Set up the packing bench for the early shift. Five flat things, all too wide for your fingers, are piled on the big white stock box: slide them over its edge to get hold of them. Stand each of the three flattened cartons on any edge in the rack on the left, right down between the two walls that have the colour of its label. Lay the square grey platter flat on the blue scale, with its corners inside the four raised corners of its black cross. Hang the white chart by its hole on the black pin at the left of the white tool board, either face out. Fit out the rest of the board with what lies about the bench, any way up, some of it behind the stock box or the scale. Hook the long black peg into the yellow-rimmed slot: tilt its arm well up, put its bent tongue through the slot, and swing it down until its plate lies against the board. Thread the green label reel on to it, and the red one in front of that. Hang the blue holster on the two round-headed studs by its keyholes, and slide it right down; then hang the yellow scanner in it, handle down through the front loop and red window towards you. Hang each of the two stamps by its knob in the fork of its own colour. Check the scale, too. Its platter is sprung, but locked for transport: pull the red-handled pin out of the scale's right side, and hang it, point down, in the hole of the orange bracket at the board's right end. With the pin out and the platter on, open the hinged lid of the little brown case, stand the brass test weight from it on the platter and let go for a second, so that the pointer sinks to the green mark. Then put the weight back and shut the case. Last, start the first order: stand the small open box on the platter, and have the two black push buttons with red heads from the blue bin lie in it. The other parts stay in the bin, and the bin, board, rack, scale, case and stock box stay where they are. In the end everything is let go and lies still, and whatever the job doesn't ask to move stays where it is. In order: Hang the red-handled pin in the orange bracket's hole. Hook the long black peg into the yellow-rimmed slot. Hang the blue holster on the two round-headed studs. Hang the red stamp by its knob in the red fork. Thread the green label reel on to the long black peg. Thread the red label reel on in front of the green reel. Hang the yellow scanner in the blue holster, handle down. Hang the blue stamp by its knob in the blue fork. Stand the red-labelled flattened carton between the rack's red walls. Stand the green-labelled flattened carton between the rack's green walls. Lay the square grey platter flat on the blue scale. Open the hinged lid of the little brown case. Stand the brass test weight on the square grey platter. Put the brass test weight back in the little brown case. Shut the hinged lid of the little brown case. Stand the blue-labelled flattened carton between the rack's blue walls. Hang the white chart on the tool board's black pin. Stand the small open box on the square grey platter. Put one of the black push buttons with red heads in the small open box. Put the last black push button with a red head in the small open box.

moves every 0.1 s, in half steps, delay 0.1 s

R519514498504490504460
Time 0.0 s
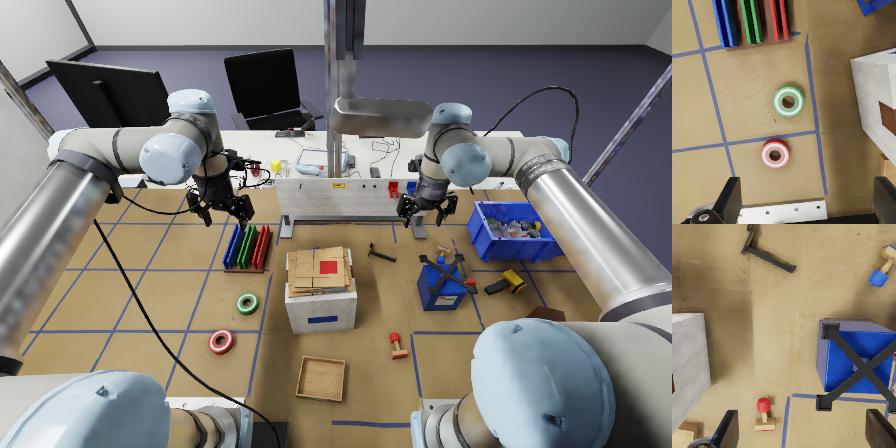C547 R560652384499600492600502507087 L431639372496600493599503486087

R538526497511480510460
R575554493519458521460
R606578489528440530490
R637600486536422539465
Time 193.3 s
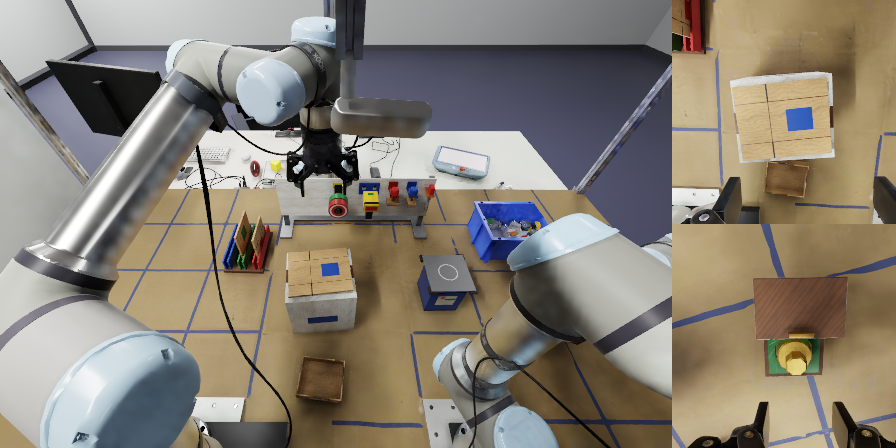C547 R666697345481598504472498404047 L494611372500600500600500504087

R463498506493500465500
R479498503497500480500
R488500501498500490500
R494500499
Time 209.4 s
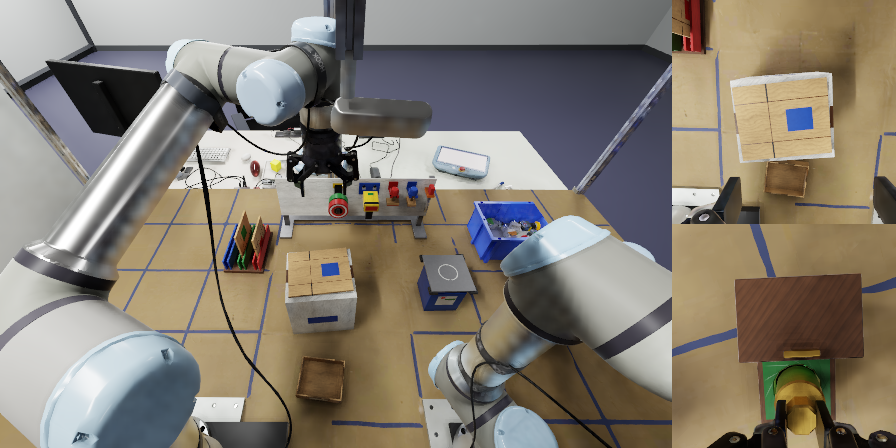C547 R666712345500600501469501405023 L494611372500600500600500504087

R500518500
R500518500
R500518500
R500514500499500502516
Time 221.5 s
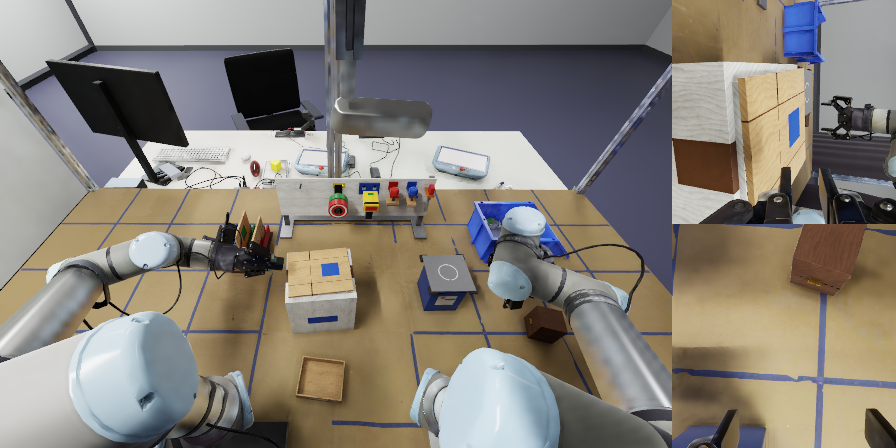C547 R619690354523597501508499400087 L464667364596527509527404503021

R346462521495448513500 L454570490506494445500
R317456526495436515500 L466550492505494460500
R296452527494428517500 L479534494503496472500
R283452527493420519500 L488518496501498485500
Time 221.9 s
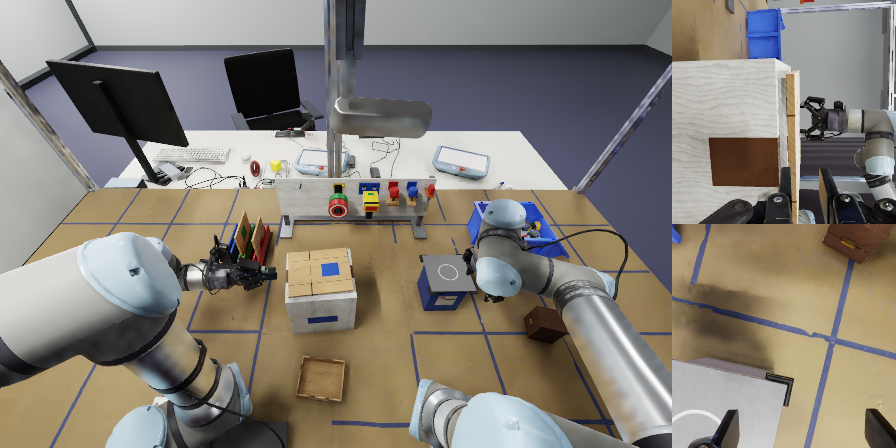C547 R601686357517598503528498404087 L458675362599505511505400501021

R276454526492416521500 L495508497499498493500
R273456524492412521500 L498504499
R271458523492410521500
R271460523495406520500
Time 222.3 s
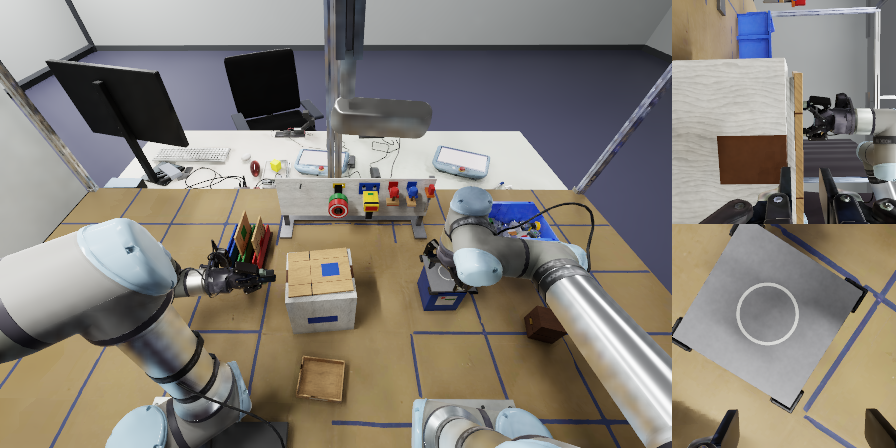C547 R578681360509599505555499416087 L457677362599500512500400501021

R269464522495404520500
R269466522495402518500
R267470521496400516500
R272474521497400514500
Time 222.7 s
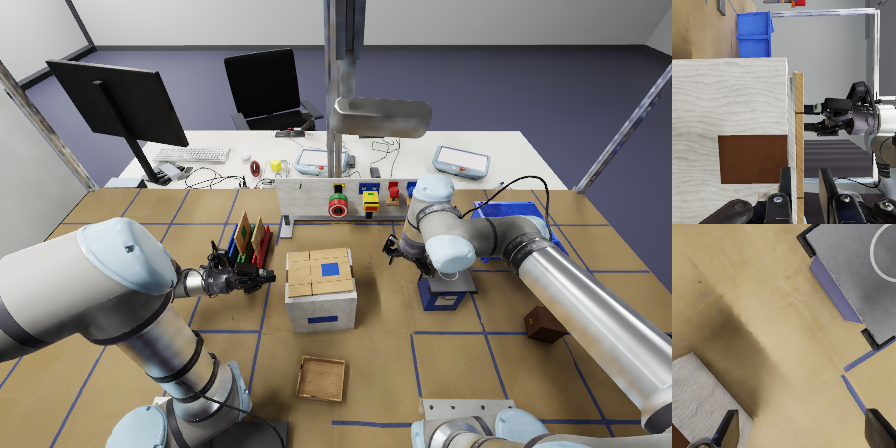C547 R547675364498600504585504448087 L457677362599500512500400501021

R275478520498400513500
R296482518500410509500
R317486515501420507500
R358492511500438504500
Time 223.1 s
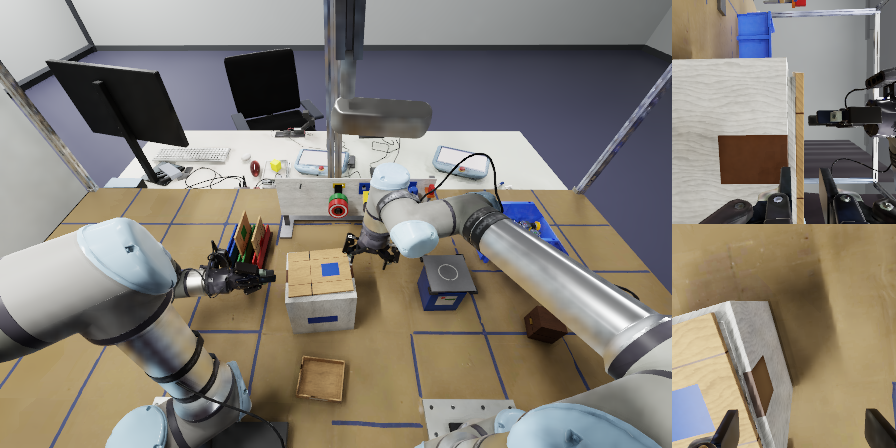C547 R520672367491600501599509486087 L457677362599500513500400501021

R393494508501454503500
R432498506499470502500
R461500503499482502500
R479502501500490500500
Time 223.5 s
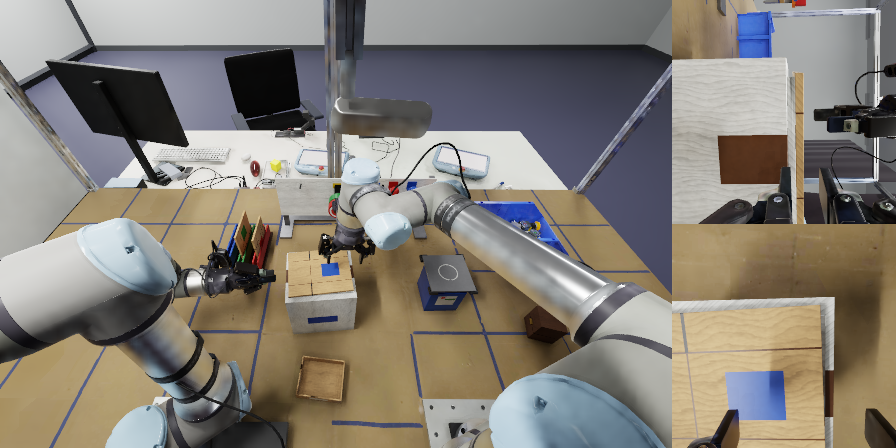C547 R506671368490599499599510508087 L457677362599500512500400501021

R489502499
R494502499
hold
hold
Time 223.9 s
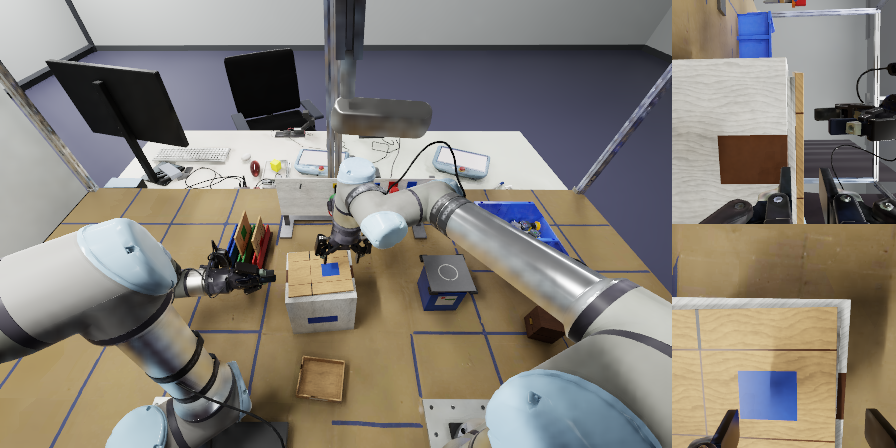C547 R504671368490599499599510511087 L457677362599500512500400501021

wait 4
R500514500
R496530500
R494544499
R493556496
R493550496
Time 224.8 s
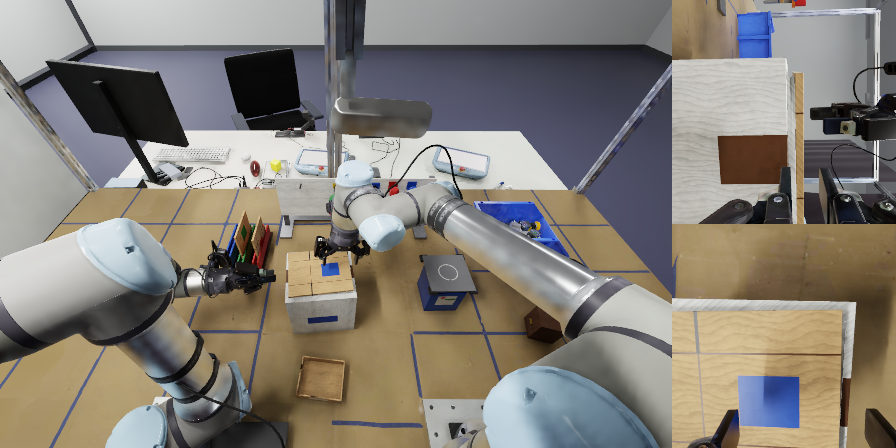C547 R503674368490599499599510511087 L457677362599500512500400501021

R493544496
R491530495
R487522495
R476512495
